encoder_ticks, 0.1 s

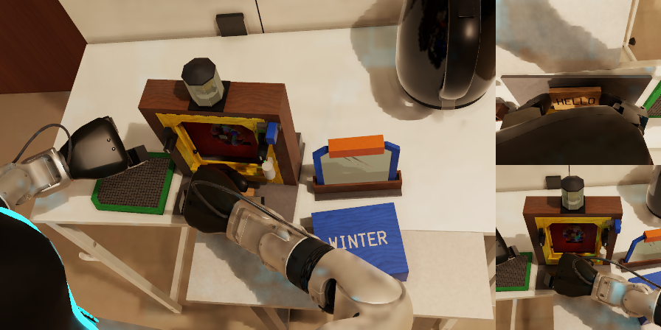R joints -46 -25 77 16 -75 5 -11, 303 37 21, 40 0 -92, -2 100 -1, 64, tips -32 43 128, -32 117 124, -56 44 54. L joints -38 60 -56 31 68 -20 38, 347 226 44, 45 19 -87, 36 -93 -1, 0, tips 5 84 126, 0 88 129, 43 41 59. Camera 22 -196 708, 44 27 -86, 21 -96 -20
1528,1764,2920,2230,1199,2099,1919,64,-32,43,128,-32,117,124,-56,44,54,1617,2726,1407,2404,2817,1823,2482,0,5,84,126,0,88,129,43,41,59

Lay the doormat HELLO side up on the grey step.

1534,1770,2930,2240,1189,2103,1912,20,-32,43,128,-32,117,124,-56,44,54,1617,2726,1407,2403,2817,1823,2482,0,5,84,126,0,88,129,43,41,59
